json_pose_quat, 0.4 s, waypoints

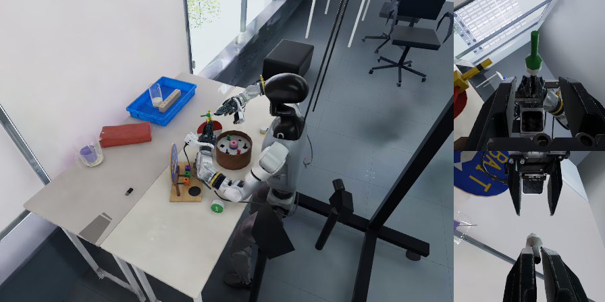R 302 -82 222, 36 93 4, -55 18 82, 6. L 313 -8 217, 29 -87 39, -55 18 81, 35. Camera -102 813 966, 26 -66 -70, -93 -38 1
{"right": {"position": [0.302, -0.082, 0.222], "rotation": [0.342, -0.084, 0.689, 0.634], "gripper": 0.006}, "left": {"position": [0.313, -0.008, 0.217], "rotation": [0.766, 0.550, -0.045, 0.329], "gripper": 0.035}}

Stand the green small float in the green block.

{"right": {"position": [0.302, -0.083, 0.222], "rotation": [0.342, -0.082, 0.689, 0.634], "gripper": 0.000}, "left": {"position": [0.327, -0.050, 0.233], "rotation": [0.777, 0.544, -0.035, 0.316], "gripper": 0.036}}
